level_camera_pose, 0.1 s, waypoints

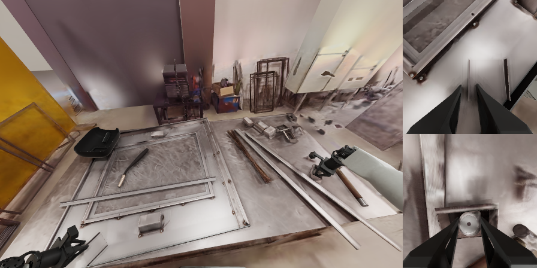R 719 719 425, -6 99 12, 76 -3 65, 41. L -525 731 81, 31 86 41, 80 0 -60, 28. Base. Camera 750, -1 67 74, 100 1 0
R680680356494599512576497565041 L369683270531586541580500440028 B500500500

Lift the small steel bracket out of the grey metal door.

R680682355495599511576496565029 L369683270531585542580500440028
